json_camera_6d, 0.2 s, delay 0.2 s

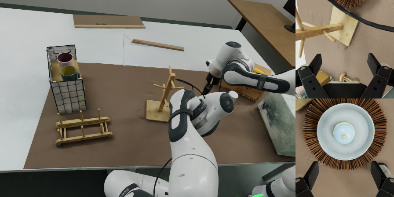R 330 -21 1157, -18 66 73, 52 -57 64, 87. L 150 61 980, -34 13 93, 17 98 -8, 88. Camera 966, 18 -65 -74
{"right": {"position": [0.330, -0.021, 1.157], "rotation": [-0.836, -0.495, 0.235, 0.516, -0.568, 0.641], "gripper": 0.087}, "left": {"position": [0.150, 0.061, 0.980], "rotation": [0.927, -0.131, 0.352, 0.168, 0.983, -0.078], "gripper": 0.088}}

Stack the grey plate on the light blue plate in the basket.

{"done": true}
